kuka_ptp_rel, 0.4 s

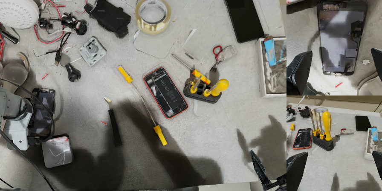R joints 17 -15 -71 -40 21 46 83, 163 -279 156, 89 37 -27, 38 -92 -2, 82. L joints -86 82 -88 20 72 -79 -6, 240 291 41, 0 -1 -100, 5 100 -1, 74. Camera 153 5 832, 18 0 -98, 1 -100 0

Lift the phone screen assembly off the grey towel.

L: PTP_REL {A1 1.99, A2 0.04, A3 -0.14, A4 -1.14, A5 0.69, A6 2.69, A7 0.22}
L: GRIP(77.8)
